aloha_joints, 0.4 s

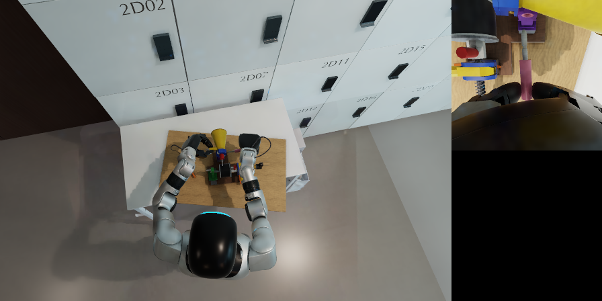R joints -50 -2 12 34 -82 23 37, 414 -75 106, -2 17 -99, 98 20 2, 11, tips -26 77 133, -25 94 125, -55 42 57. L joints -49 26 -29 13 -5 62 -7, 393 59 135, 9 -86 -50, 97 20 -17, 12, tips 24 72 126, 29 93 125, 56 43 50. Camera -14 -21 1181, 36 2 -93, 8 -100 1
[-0.853, 0.452, -0.505, 0.222, -0.093, 1.074, -0.125, 0.13, 0.024, 0.072, 0.126, 0.029, 0.093, 0.125, 0.056, 0.043, 0.050, -0.870, -0.043, 0.202, 0.594, -1.438, 0.398, 0.646, 0.12, -0.026, 0.077, 0.133, -0.025, 0.094, 0.125, -0.055, 0.042, 0.057]

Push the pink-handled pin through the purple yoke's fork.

[-0.852, 0.452, -0.505, 0.222, -0.093, 1.075, -0.126, 0.00, 0.024, 0.072, 0.126, 0.029, 0.093, 0.125, 0.056, 0.043, 0.050, -0.878, -0.014, 0.203, 0.608, -1.450, 0.457, 0.639, 0.00, -0.026, 0.077, 0.133, -0.025, 0.094, 0.125, -0.055, 0.042, 0.057]
